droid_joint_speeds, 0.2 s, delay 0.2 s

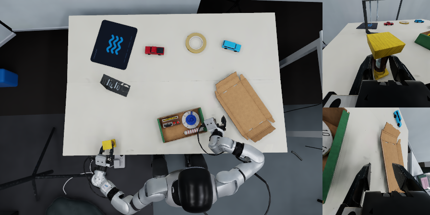R joints -44 -64 54 -35 91 52 -81, 279 -191 64, 74 -29 -61, 25 -72 65, 47. L joints 28 44 35 23 -48 -16 -59, 170 382 75, 94 -23 -26, -24 -97 0, 33. Camera 224 109 1222, 11 0 -99, -4 -100 0

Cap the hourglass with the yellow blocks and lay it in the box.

[-0.01, 0.00, 0.13, 0.09, -0.16, 0.15, 0.04, 0.40, 0.00, 0.00, 0.00, 0.00, 0.00, 0.00, 0.00, 1.00]
